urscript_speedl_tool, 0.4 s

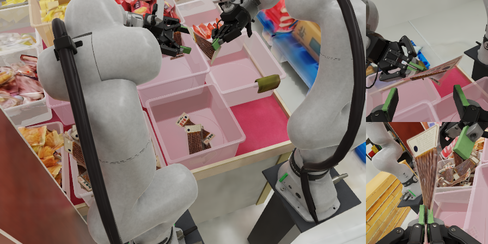R 113 764 868, -59 13 -80, -65 52 56, 7. L 27 728 851, 96 29 2, -2 12 -99, 83. Camera 1113, 0 82 58, 100 0 0

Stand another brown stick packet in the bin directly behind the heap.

speedl(in_tool([0.001, -0.001, 0.002, -0.01, -0.01, 0.01]), a=5) # right
rq_move(255) # right
speedl(in_tool([0.021, 0.001, 0.048, 0.01, 0.00, 0.00]), a=5) # left
rq_move(21) # left
